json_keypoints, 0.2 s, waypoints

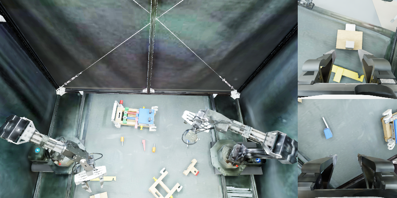R 146 -223 184, 11 17 -98, 46 86 20, 40. L -176 264 104, -53 -14 -84, -32 95 5, 48. Camera -215 28 1236, 44 -2 -90, 1 -100 3
{"right": {"points": [132.7, -242.8, 301.1, 132.3, -248.6, 177.5, 160.1, -196.4, 189.7]}, "left": {"points": [-112.5, 280.8, 204.3, -187.1, 296.4, 105.7, -165.3, 232.5, 102.2]}}

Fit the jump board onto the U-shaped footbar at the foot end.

{"right": {"points": [132.7, -242.8, 301.1, 132.4, -248.6, 177.5, 160.1, -196.5, 189.7]}, "left": {"points": [-119.5, 284.2, 182.6, -188.6, 301.6, 80.3, -169.4, 236.5, 78.8]}}
